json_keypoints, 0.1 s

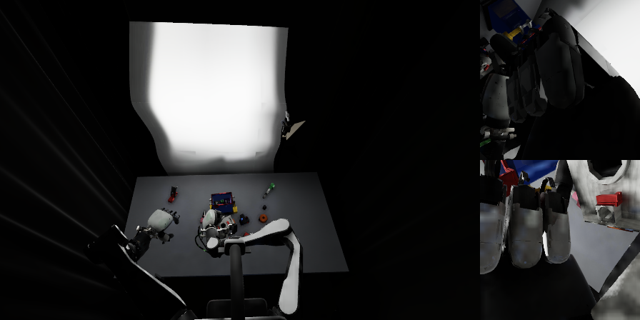R 387 42 94, 12 -29 -95, -89 -45 2, 73, tips 27 125 76, 31 26 84, 25 75 10, 40 75 -2, 55 74 -17. L 356 282 137, -7 -72 -69, 92 -31 23, 46, tips 33 -110 72, 34 -38 74, 16 -73 11, 30 -72 -4, 44 -72 -18. Camera -43 -9 1192, 62 -3 -79, -2 -100 3
{"right": {"points": [372.1, 77.4, 208.3, 428.2, 63.5, 93.4, 345.8, 21.4, 95.6], "thumb": [27.4, 124.5, 75.9], "index": [31.0, 26.2, 84.0], "middle": [24.9, 74.9, 9.9], "ring": [40.0, 74.7, -1.7], "little": [55.1, 74.2, -17.3]}, "left": {"points": [363.5, 368.7, 219.8, 386.1, 271.8, 145.0, 325.0, 292.1, 129.6], "thumb": [33.2, -110.0, 71.8], "index": [34.3, -37.7, 74.1], "middle": [16.2, -72.8, 11.0], "ring": [30.4, -72.4, -3.6], "little": [43.8, -71.8, -17.8]}}

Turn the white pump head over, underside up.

{"right": {"points": [370.2, 77.7, 195.8, 407.8, 53.5, 81.7, 364.2, 30.7, 82.8], "thumb": [27.4, 124.6, 75.9], "index": [31.0, 26.1, 84.0]}, "left": {"points": [363.5, 368.8, 219.8, 388.6, 271.0, 145.7, 322.5, 292.8, 129.1], "thumb": [33.3, -109.1, 71.6], "index": [34.4, -38.4, 74.0]}}
